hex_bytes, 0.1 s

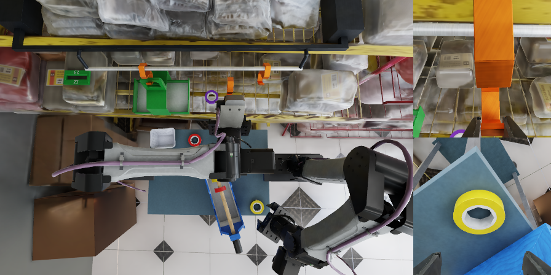R 194 758 -178, -21 97 14, -57 -1 -82, 54. L 52 531 166, 5 29 96, 100 -6 -3, 13. Camera 775, -2 99 13, 100 2 0

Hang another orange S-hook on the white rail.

8037FA8008008008005FA7F77FD8007F87F8812FFF
